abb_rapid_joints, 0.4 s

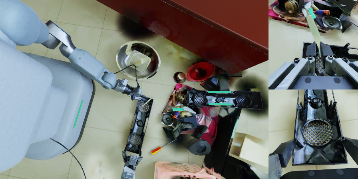R joints -45 63 -2 53 -8 16 -64, 399 -132 55, 1 71 -71, 100 -3 -2, 86. L joints 82 -69 -9 -81 -31 -11 -6, 419 187 94, 88 -15 -45, -5 -98 21, 9. Camera 357 65 1002, -5 19 -98, 97 23 0
T_ROB_R: MoveAbsJ [-45.3,62.9,-1.6,52.6,-8.4,15.6,-64.2], vmax, fine, tool0;
T_ROB_R: g_MoveTo 86.0;
T_ROB_L: MoveAbsJ [82.4,-69.2,-9.2,-81.3,-31.1,-10.7,-6.1], vmax, fine, tool0;
T_ROB_L: g_MoveTo 8.6;

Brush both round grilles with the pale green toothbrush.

T_ROB_R: g_MoveTo 70.0;
T_ROB_L: MoveAbsJ [81.7,-71.3,-7.6,-80.8,-29.3,-10.8,-7.8], vmax, fine, tool0;
T_ROB_L: g_MoveTo 0.0;
